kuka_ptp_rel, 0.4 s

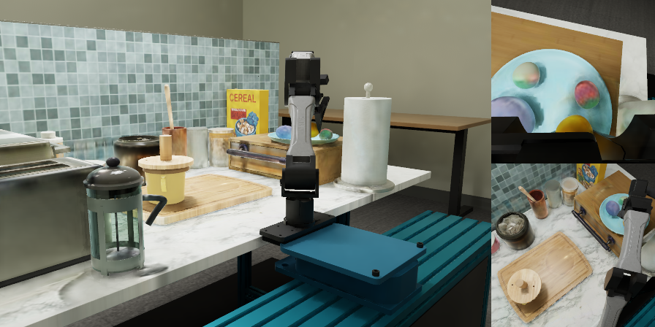R joints -53 139 147 -65 16 19, 305 -456 169, 9 -58 -81, -98 -22 4, 54. Camera -583 774 347, 68 -70 -19, -72 -70 0

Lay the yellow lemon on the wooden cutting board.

PTP_REL {A1 -0.09, A2 -0.47, A3 -1.28, A4 0.74, A5 -0.39, A6 -0.46}
GRIP(48.7)
